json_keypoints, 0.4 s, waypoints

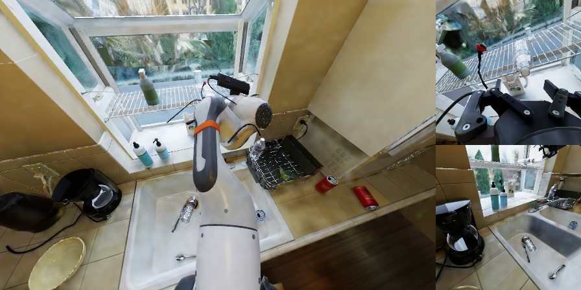R 845 -116 400, 90 24 -35, 9 -91 -40, 88. Camera 275 -27 723, 66 -12 -74, -19 -98 0
{"arm": {"points": [736.6, -145.1, 442.2, 840.1, -66.5, 421.4, 849.8, -164.9, 378.1]}}

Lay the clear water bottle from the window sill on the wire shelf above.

{"arm": {"points": [732.0, -145.4, 444.2, 835.4, -67.0, 422.4, 844.5, -165.4, 379.0]}}
